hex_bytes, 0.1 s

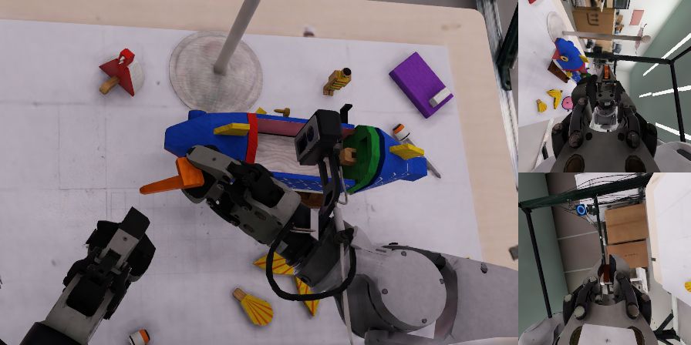R 95 588 188, -82 5 57, -3 99 -12, 10. L 37 577 109, 46 12 88, 1 -99 13, 28. Camera 852, 26 92 28, 96 -27 0

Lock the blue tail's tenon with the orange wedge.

800800800800800800FFF7F7803861800803823C58
